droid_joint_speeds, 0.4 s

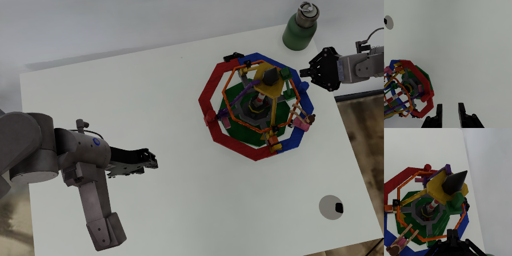R joints 70 77 -76 -87 35 -13 59, 472 -280 198, 32 70 -64, 91 -4 40, 0. L joints -119 56 117 -114 -8 -36 -52, 336 85 223, -1 -46 -89, -2 89 -46, 25. Camera 156 33 960, 31 -6 -95, -21 -98 0

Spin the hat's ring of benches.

[-0.24, -0.68, 0.13, 1.35, -0.29, -1.32, 0.28, 1.00, 0.00, 0.00, 0.00, 0.00, 0.00, 0.00, 0.00, 0.63]
